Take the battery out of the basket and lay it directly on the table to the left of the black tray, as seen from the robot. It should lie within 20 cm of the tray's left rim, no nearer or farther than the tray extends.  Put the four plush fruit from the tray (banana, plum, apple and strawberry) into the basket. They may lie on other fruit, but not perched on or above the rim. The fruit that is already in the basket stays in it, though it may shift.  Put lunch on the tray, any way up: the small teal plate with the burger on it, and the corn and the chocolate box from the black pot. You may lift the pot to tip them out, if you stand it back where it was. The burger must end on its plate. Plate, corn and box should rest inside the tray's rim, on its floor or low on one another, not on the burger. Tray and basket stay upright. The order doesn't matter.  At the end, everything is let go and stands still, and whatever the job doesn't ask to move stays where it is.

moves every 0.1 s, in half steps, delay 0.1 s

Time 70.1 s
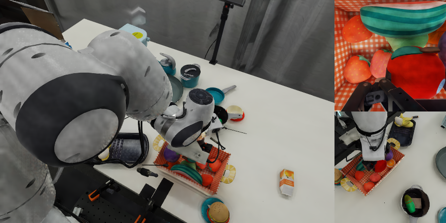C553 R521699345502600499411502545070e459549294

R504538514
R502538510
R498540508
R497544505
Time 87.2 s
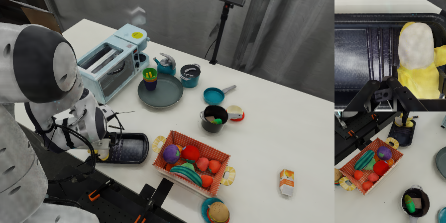C553 R424712360500600500400500501054e435549304

R522334493
R551332482502502496490
R571340470502504496490
R586380462501506498490
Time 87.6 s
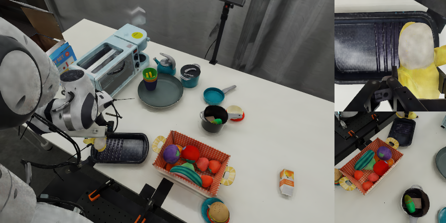C553 R428689361501600499400501504054e431540283

R594416460502508501490
R595446462501508503490
R568472471500506504490
R567484477500506504490
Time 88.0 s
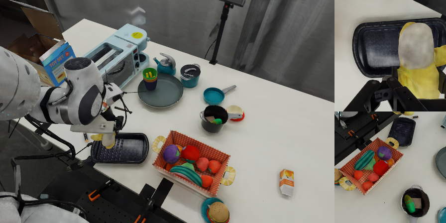C553 R442678356503600500400502509054e428537267

R569490478500506504490
R582492478500508504490
R567492481500504504490
R571492481500504504490
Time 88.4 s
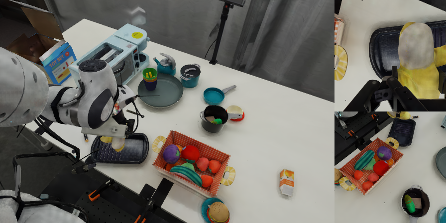C553 R453678353501600500401501514054e429537265

R577492480501504503490
R587492476499506502490
R571492481
R576492482500504500490
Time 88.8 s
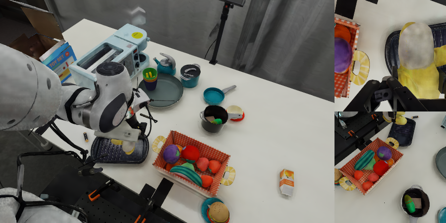C553 R463678349501600500402501519054e430537265

R582492483500504500490
R594492482500506500490
R579492488
R583492490499504502490
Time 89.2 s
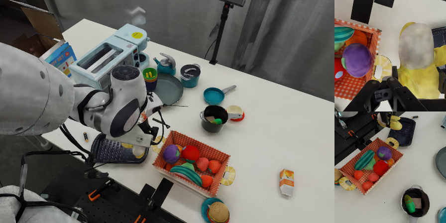C553 R474677346501600501403501524054e432537264

R586494492499504502490
R599496489497504501490
R583500492
R587502490496504503490
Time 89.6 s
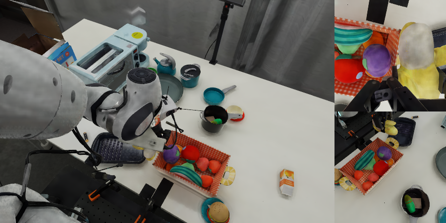C553 R485676343501600502404501528053e434537265

R590504489496504503490
R602502487496506503490
R584502491
R590502489496504503490
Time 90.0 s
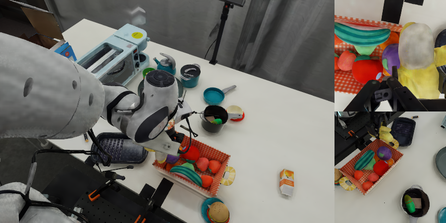C553 R496676340501600502405500533053e437537267

R592502488496504503490
R603502485496504503490
R585504489
R588504488496504503490
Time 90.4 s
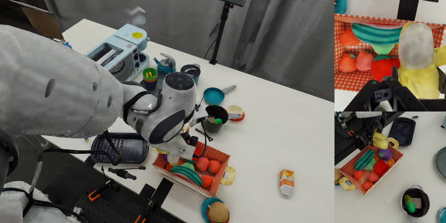C553 R507675337501600501407501536053e440538270

R592506488496504503490
R602504487496506503490
R584504491
R587514490498504504490
